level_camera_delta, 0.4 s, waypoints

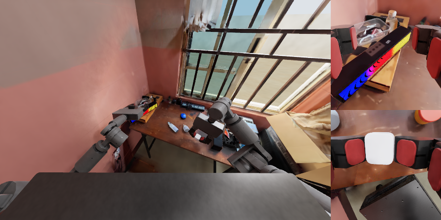R 282 729 421, -1 99 14, 79 9 -61, 6. L -237 560 662, 9 43 90, 100 -1 -10, 106. Base. Head 0 43. Camera 796, 0 68 73, 100 0 0

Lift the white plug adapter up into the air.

R458470536514451497494 L500500500500500500500 B500500500 E500500
